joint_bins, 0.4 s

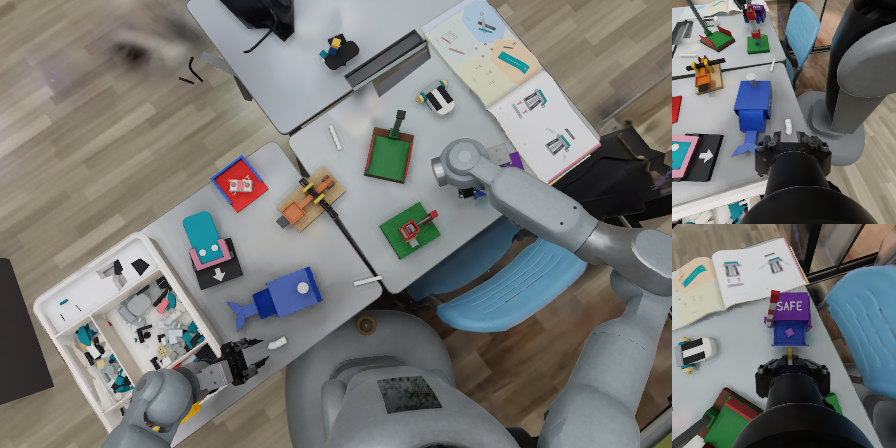R joints 4 49 -54 86 151 38 84, 490 -260 28, 4 -26 -97, -99 -17 0, 10. L joints 148 -29 -73 -129 -12 7 41, 139 267 58, 13 -48 -87, -96 -27 1, 38. Camera 257 85 1165, 14 -2 -99, -10 -100 0

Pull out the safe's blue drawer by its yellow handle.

128 130 127 128 127 130 129 3 128 130 131 128 130 128 125 99
